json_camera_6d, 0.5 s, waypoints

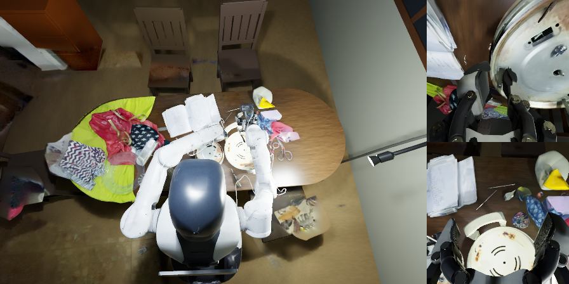R 189 -156 1127, -12 -58 81, 99 -13 5, 109. L -48 -2 1270, -24 21 95, 30 95 -13, 16. Camera 1324, 1 -31 -95
{"right": {"position": [0.189, -0.156, 1.127], "rotation": [-0.076, -0.807, -0.585, 0.990, -0.129, 0.049], "gripper": 0.109}, "left": {"position": [-0.048, -0.002, 1.270], "rotation": [0.923, -0.252, 0.290, 0.299, 0.945, -0.130], "gripper": 0.016}}

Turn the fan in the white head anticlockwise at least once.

{"right": {"position": [0.154, -0.118, 1.146], "rotation": [-0.110, -0.784, -0.611, 0.966, -0.229, 0.121], "gripper": 0.021}, "left": {"position": [-0.058, -0.015, 1.233], "rotation": [0.928, -0.257, 0.270, 0.302, 0.943, -0.138], "gripper": 0.000}}
